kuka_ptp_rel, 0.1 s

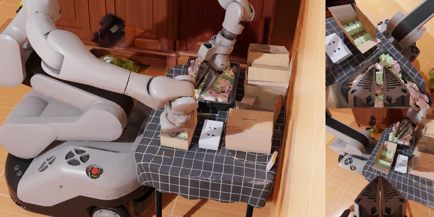R joints 47 -68 -116 -80 32 18 78, 450 -271 142, -18 47 -87, 93 36 0, 0. L joints -54 9 155 -59 -63 -24 -66, 467 85 70, -34 -18 -92, -76 63 16, 27. Base. Camera 738 -1508 1262, -20 76 -63, 97 25 0

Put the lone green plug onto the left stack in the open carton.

L: PTP_REL {A1 0.39, A2 -0.14, A3 0.13, A4 0.01, A5 0.19, A6 0.10, A7 0.62}
L: GRIP(26.8)
